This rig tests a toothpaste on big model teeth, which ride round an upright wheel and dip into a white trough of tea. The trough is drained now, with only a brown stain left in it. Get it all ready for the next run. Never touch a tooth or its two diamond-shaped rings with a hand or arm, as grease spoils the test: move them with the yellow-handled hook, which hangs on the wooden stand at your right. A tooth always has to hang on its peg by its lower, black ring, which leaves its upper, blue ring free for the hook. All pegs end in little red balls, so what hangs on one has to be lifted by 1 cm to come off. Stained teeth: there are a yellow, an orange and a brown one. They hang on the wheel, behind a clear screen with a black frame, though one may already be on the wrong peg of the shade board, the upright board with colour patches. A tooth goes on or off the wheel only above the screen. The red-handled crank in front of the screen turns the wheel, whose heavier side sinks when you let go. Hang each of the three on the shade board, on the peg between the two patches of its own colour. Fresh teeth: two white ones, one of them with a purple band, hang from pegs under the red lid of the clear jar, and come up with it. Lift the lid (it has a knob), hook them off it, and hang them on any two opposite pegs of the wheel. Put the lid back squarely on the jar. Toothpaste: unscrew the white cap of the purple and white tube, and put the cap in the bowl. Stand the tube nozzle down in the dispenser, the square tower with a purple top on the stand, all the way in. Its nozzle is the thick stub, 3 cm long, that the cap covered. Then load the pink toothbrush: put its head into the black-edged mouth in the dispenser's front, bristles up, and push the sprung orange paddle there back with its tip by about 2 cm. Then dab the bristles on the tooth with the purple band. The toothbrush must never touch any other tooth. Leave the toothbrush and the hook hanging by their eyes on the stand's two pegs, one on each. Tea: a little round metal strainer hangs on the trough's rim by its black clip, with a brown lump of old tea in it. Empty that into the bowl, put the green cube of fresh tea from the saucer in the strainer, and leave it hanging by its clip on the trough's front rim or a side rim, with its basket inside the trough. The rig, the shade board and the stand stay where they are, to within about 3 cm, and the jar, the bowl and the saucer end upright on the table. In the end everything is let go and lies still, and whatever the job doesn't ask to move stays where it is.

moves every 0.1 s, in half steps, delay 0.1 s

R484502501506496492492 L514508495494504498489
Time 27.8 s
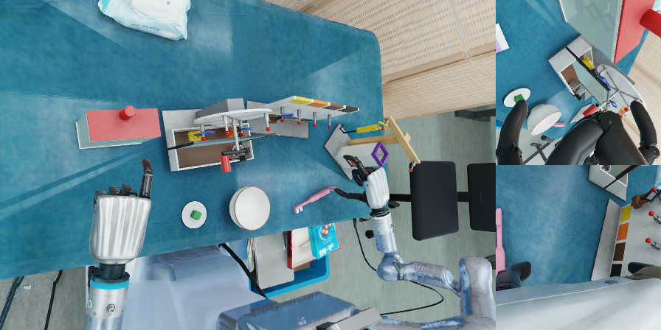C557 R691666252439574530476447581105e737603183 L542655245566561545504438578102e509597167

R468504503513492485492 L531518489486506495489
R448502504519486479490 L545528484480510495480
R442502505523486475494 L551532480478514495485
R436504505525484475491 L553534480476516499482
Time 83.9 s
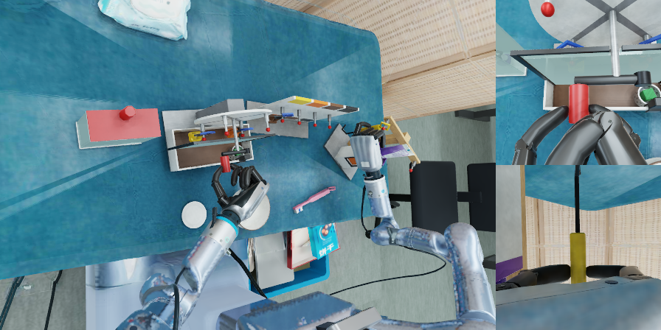C557 R715659286563532571425500566015e725602205 L593664256482582555598511515019e522586204

R498494502
R498494502
R498496502
R498498502
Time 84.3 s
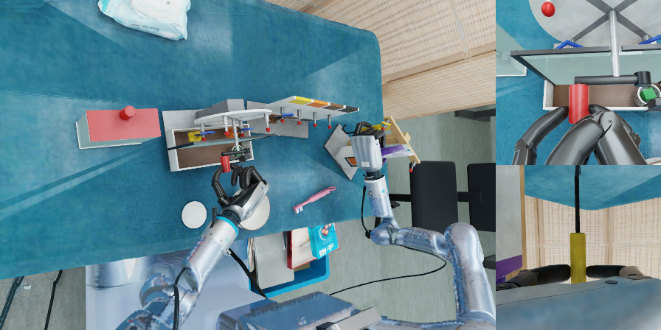C557 R715658286563532571425500566015e725602206 L593664256482582555598511515019e522586204

hold
hold
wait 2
R487498487 L502492502
R477500475 L502486502
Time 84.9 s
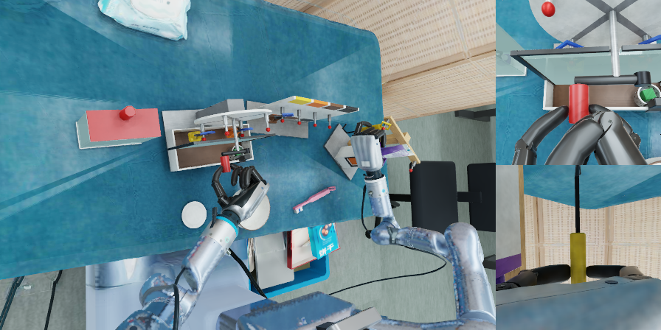C557 R715658286563531571425500566015e725602206 L593664256482582555598511515019e522586204

R465502468498498500490 L504480502
R458502466496496502490 L506480502
R447504474492492504490 L510480502
R441502483492486504490 L512478503
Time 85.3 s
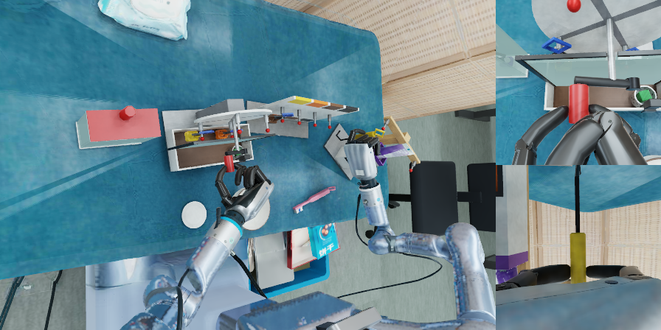C557 R707658280561533572424501564015e725601206 L593660256482582555598511515019e521583204

R436502489490484504490 L516478503
R436504489488484503490 L518482505
R434500489490482504490 L518486505
R436496489490482504490 L520486503
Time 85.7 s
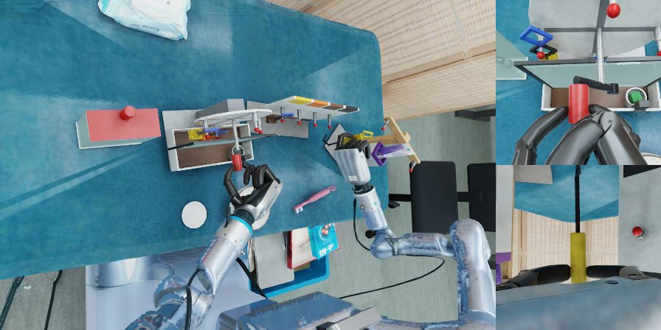C557 R694659278551540576417502555015e724598209 L597657257483582555598511515019e522581206

R438490489492484504490 L522490503
R438486491492484504490 L524492505
R438480491492482504490 L526494505
R438476491494482504490 L524498503
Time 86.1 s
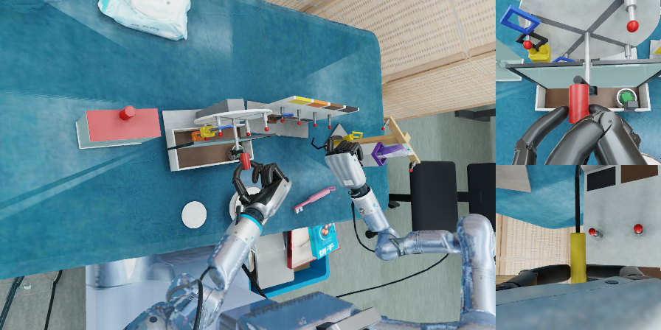C557 R680656276541546579411502545015e722593213 L601655257482582555598511515019e524581208

R440470491496482504490 L524502503
R440466493498482504490 L522504503
R458472496500486502490 L516504503
R456470496500486502490 L512504503
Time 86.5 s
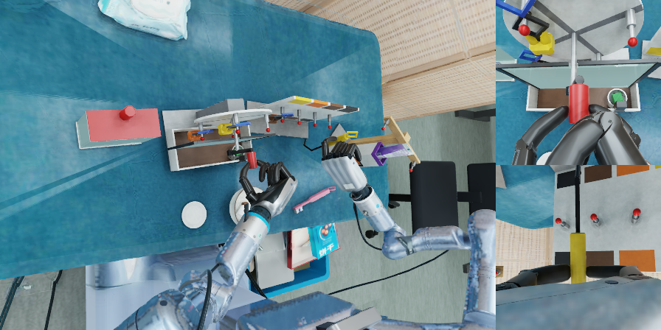C557 R668650274529549582406501533015e720586216 L605655258482582555598511515019e527583210

R448462496502484500490 L512506503
R448460496502484502490 L512506503
R448462498504484500490 L512506503
R444460499508482500490 L510506502
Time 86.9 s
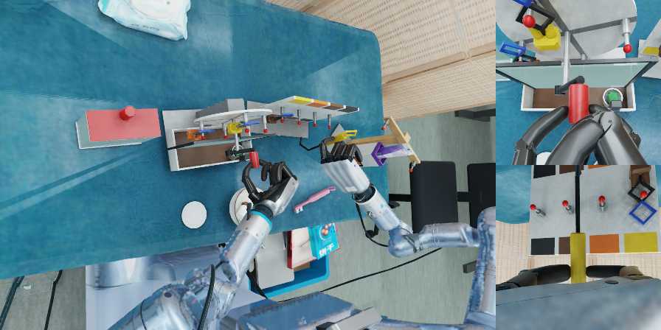C557 R658643273519549585403499523015e718580219 L607656258482582555598511515019e528585211

R448462500510482500490 L510506502
R456472500512484499490 L506504500
R462482502512488497490
R466488502510490498490
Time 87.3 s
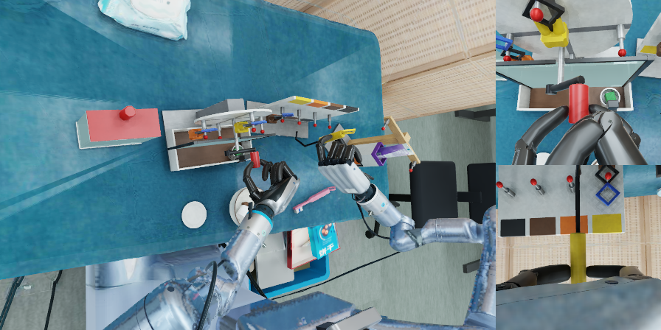C557 R648636274509542590401498511015e715577221 L608657259482582555598511515019e529586212

R470492501508490498490
R480494501506494498490
R484496501504494498490
R486498501504494498490
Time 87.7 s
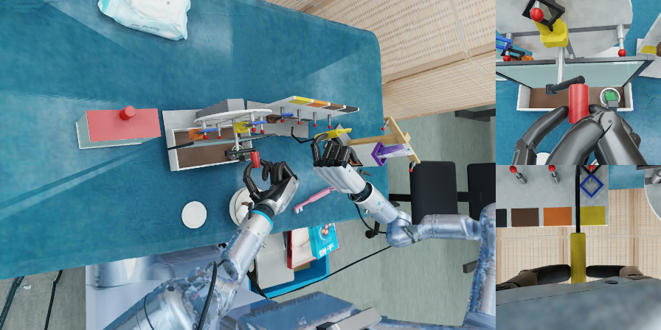C557 R643634274504537593400499505015e712578222 L608657259482582555598511515019e529586212

R484500501506496498490
R484500499506496498490
R484498499506496498490
R486498501506496498490
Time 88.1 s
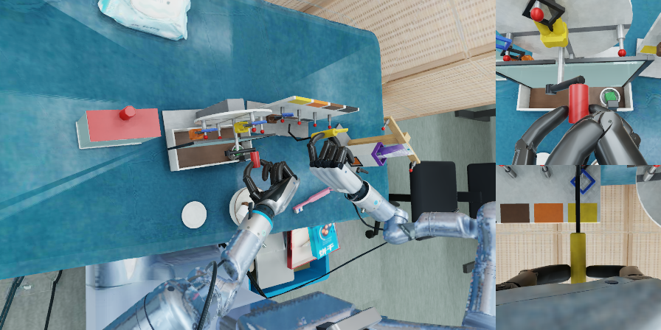C557 R640634274502533594400500502015e711579223 L608657259482582555598511515019e529586212

R492500502
hold
hold
hold
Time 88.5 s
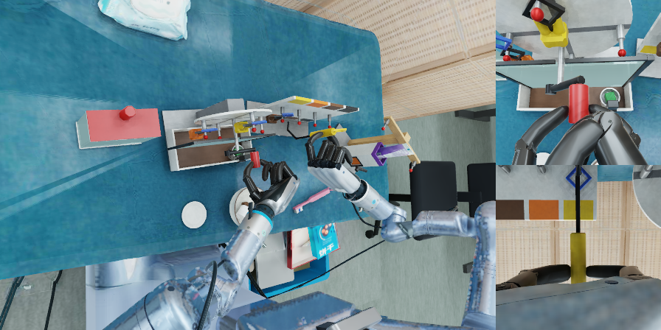C557 R639633274501531595400500501015e710580223 L608657259482582555598511515019e530586212

R499500518500504502490
R498500538502508502490
R500496544502506500490
R500494540
R501482526
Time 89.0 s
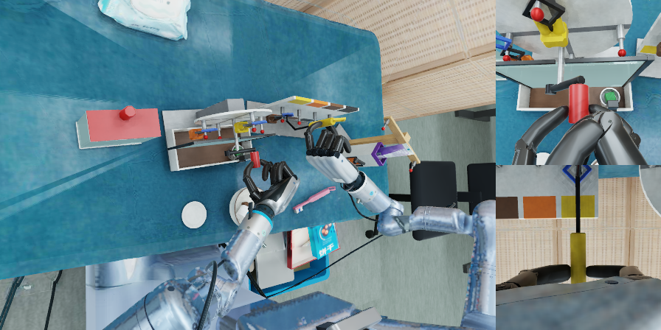C557 R639633281503531595400499503015e709580224 L608657259482582555598511515019e530586212

R501474512
R500474498
R502476490
R501484472
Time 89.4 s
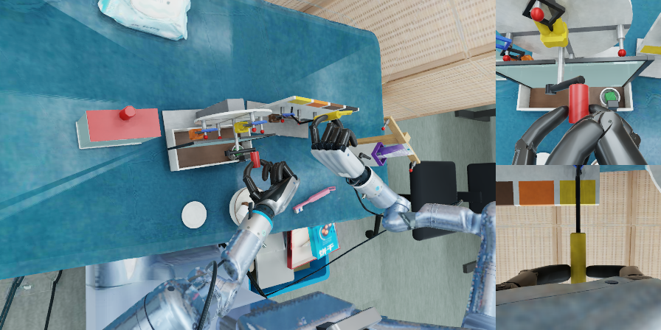C557 R639629282503530595400499504015e709576224 L608657259482582555598511515019e530586212

R502492458
R518500461496504504490
R533500469494504508490
R553500482492506508490
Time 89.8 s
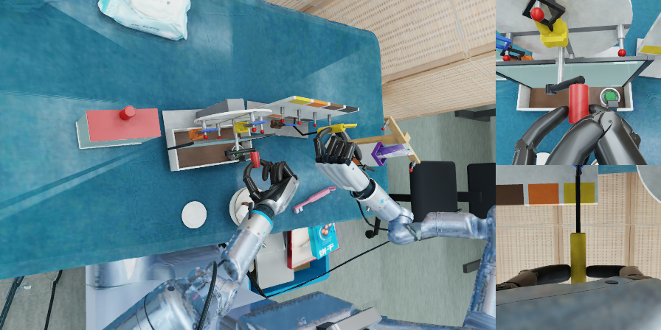C557 R640627275503531595400498504015e712575222 L608657259482582555598511515019e530586212

R566500491490506510490
R574500497494504506490
R570502499498504502490
R546502500
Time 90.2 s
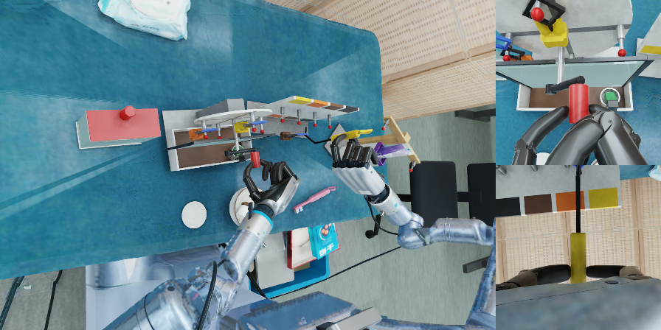C557 R652627273504537593401492507015e718573219 L608657259482582555598511515019e530586212

R536500500502500498490
R538500502504498496490
R540502504506500494490
R532502503504500496490
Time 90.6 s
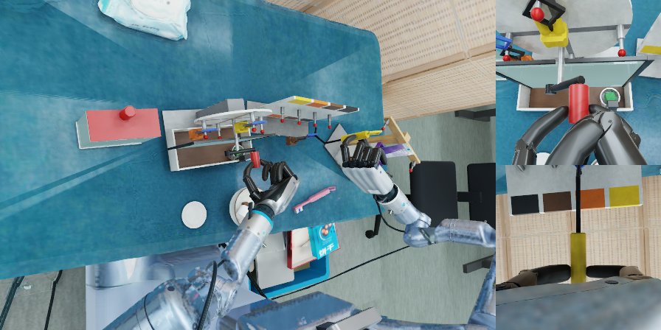C557 R660627273504536593400494507015e721573216 L608657259482582555598511515019e530586212

R520500501
R518500501504500496490
R518500501504498496490
R520500503504498496490
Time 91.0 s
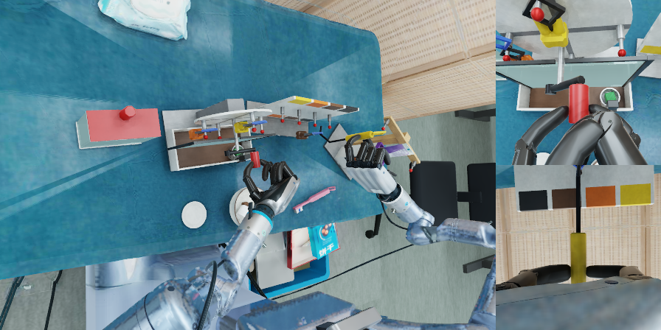C557 R663627274504533594400496505015e722573215 L608657259482582555598511515019e530586212

R518500503504500496490
R520500501504500496490
R520500501504500496490
R514500501
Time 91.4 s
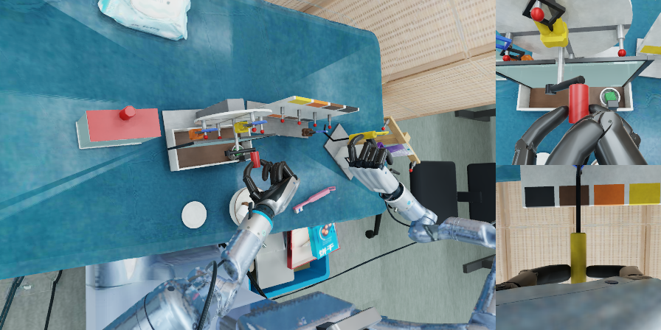C557 R667627274503530595400498504015e723573215 L608657259482582555598511515019e530586212

R506500500
hold
hold
hold
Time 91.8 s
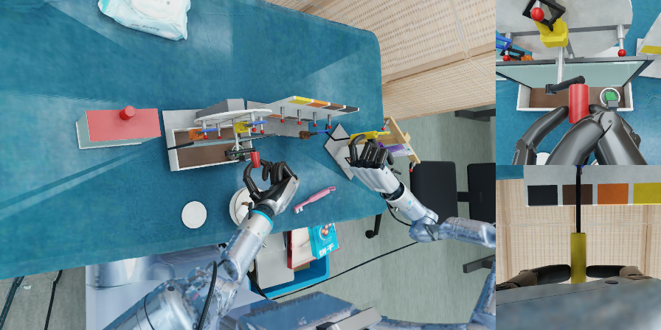C557 R667627274504530595400499504015e723573214 L608657259482582555598511515019e530586212

hold
hold
hold
hold
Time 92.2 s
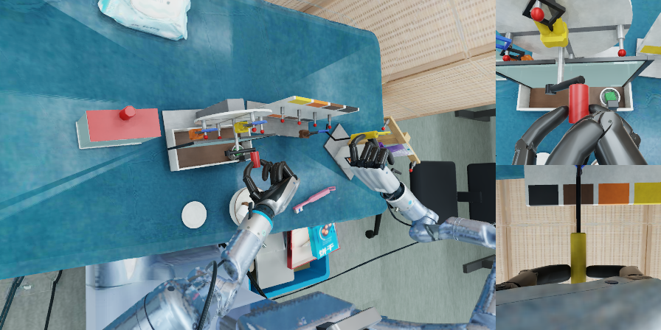C557 R668627274504530595400499504015e723573214 L608657259482582555598511515019e530586212

hold
hold
hold
hold
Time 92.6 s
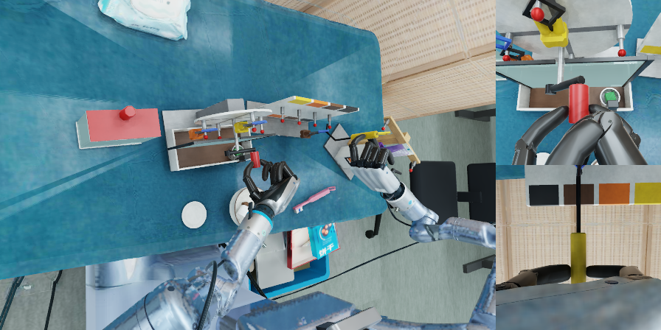C557 R668627274504530595400499504015e723573214 L608657259482582555598511515019e530586212

hold
hold
hold
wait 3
R499500514
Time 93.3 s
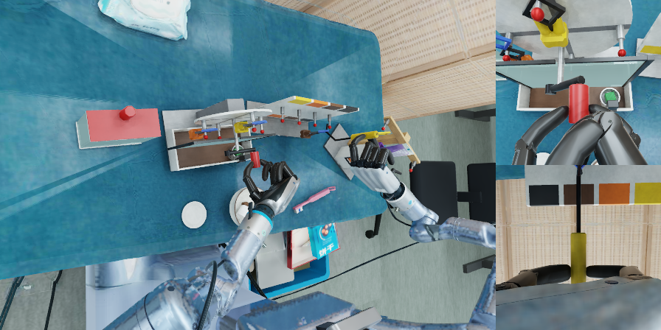C557 R668627274504530595400499504015e723573214 L608657259482582555598511515019e530586212

R501500530500502498490
R498500538
R494500536500502498490
R495510526
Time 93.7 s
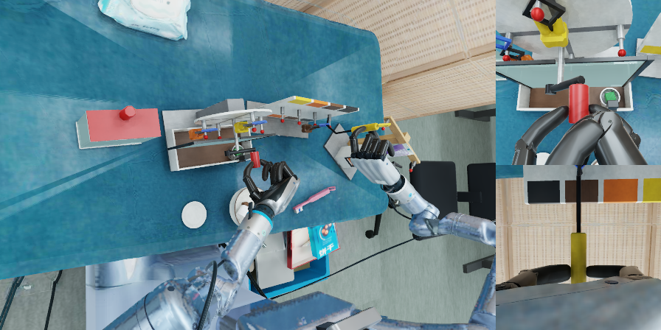C557 R669628280506530595400500506015e722573215 L608657259482582555598511515019e530586212

R495518514
R496526502
R498528494
R497520476
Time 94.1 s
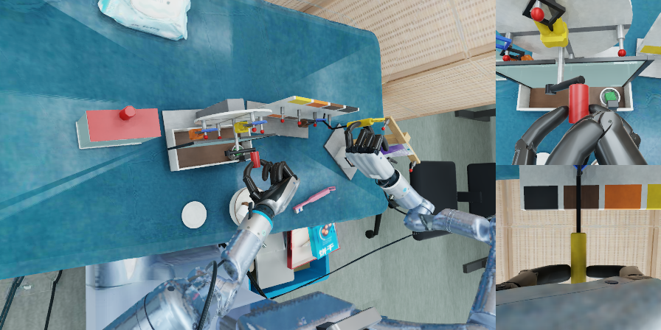C557 R668631282507530595400500507015e721576216 L608657259482582555598511515019e530586212

R496512462
R484504457494498504490
R474500459488498507490
R455486468483496511490
